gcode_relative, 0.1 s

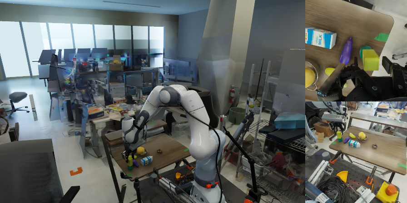R 497 284 62, 0 0 -100, -44 90 0, 58. Camera -659 631 920, 86 -40 -31, -42 -91 0

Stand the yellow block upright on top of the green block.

G91 G1 X0.0 Y0.0 Z0.0 A0.0 B0.0 C0.0 S60.0
